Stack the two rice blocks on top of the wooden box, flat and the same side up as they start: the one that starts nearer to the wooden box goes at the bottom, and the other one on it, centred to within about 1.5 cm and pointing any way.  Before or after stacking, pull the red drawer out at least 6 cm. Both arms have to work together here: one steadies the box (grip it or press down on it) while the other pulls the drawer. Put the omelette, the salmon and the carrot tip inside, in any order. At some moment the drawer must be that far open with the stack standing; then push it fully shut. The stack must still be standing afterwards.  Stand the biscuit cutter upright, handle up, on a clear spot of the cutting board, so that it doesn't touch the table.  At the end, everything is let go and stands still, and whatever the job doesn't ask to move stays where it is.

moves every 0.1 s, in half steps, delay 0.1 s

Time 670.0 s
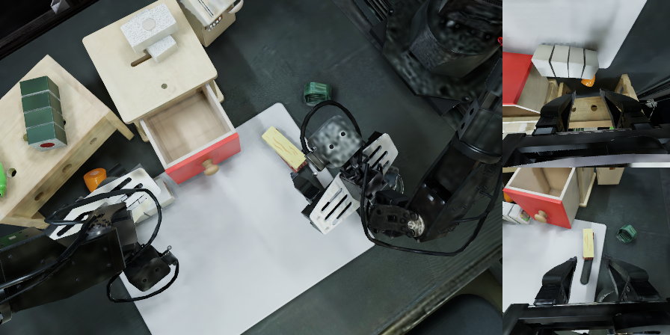C577 R517665288449571549569500572051 L440662279467586539423500436049

L494502502
L496500502
hold
hold
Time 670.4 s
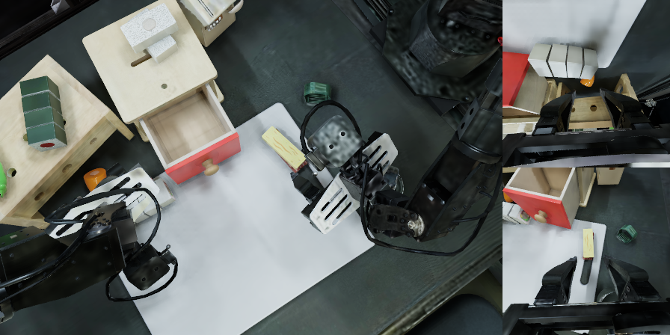C577 R517665288449571549569500572051 L439663279466586539423499436049

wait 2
L491518511502500502507
L483536523502500502507
R487516511 L480544527504500502500
R477532521 L480542527504500502500
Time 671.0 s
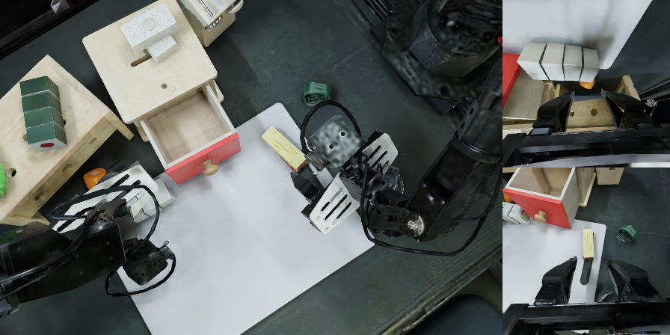C577 R516665289449571549569500572051 L437666281465585540424499435055

R470544530 L485536519
R468548532 L487530517
R474542528 L491526511
R481536523 L494522508
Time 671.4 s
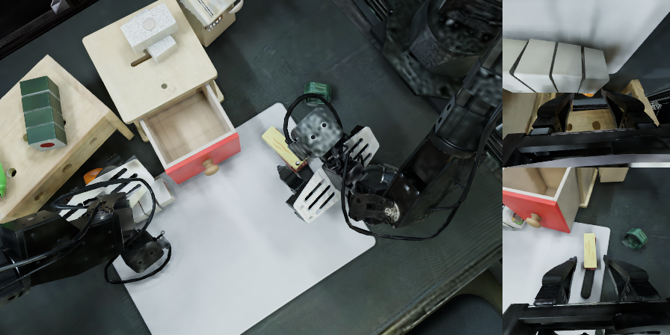C577 R511671293449571548570501572051 L434672285464584541424499435055

R491522513 L498512502
R498514508 L500506500
R502510504
R504510504
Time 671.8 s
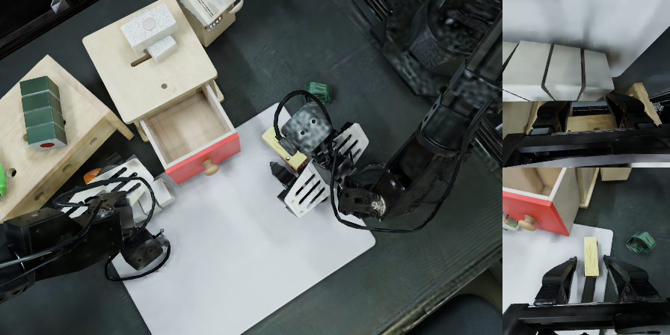C577 R509673295449571548569501572051 L434674285464584541424499436055

R502508504502500498460 L500500500500500500465
R502508504504500498460 L502500500500502500465
R502506502502500498474 L502500500500500500478
R502504502502500498489 L500500500500500500487
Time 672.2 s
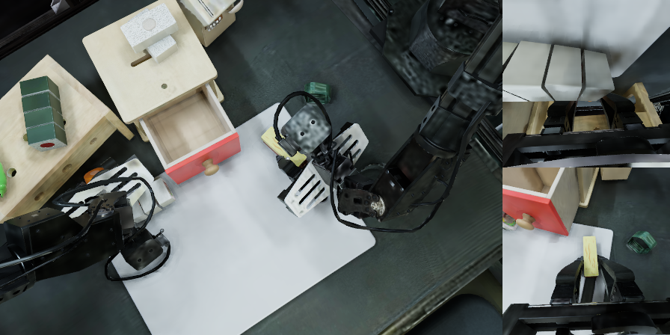C577 R509674295449571548569501572024 L434674285464584541423499436034

R502502502502500498489 L502500498500500500487
R502502502502502498489 L502500498500500500487
R502478502498504496490 L511478489
R502452502492506492490 L521454477
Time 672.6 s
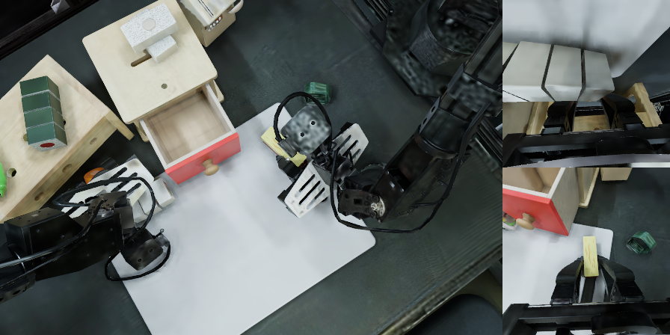C577 R510674295449571549569500572023 L433674285464584541424499435034

R498400498479512483490 L536414460496504496490
R491360491465516478490 L551386447493508490490
R476342503459520476490 L538376428475516474490
R463340512455522475490 L517376415460522462490
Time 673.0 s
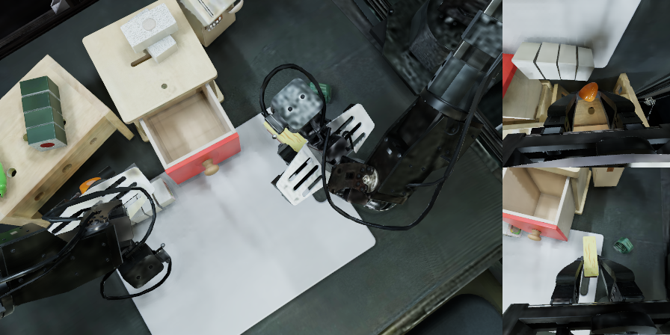C577 R510659296463581545573496568023 L437662277466586537422496437034

R425366516455522475490 L493392421452524459490
R393392516455522477490 L470412428448524463490
R371446480455522479490 L477448457465514476490
R365490446455522479490 L489476479485504487490
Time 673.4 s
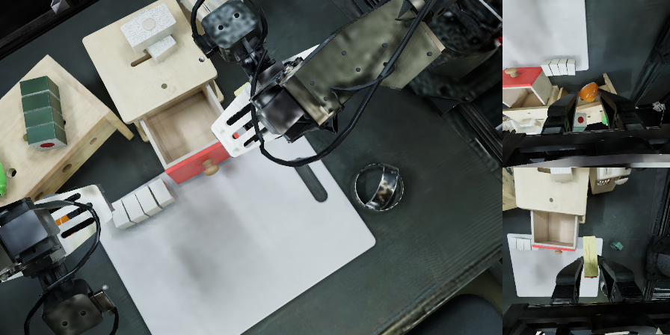C577 R497640300484595527581497558023 L436645265489598515413498451034

R387530445459518481490 L503494490494502494490
R408548466463514486490 L504496494
R443530487474510494490 L504498496
R467502490486504501490 L504498498
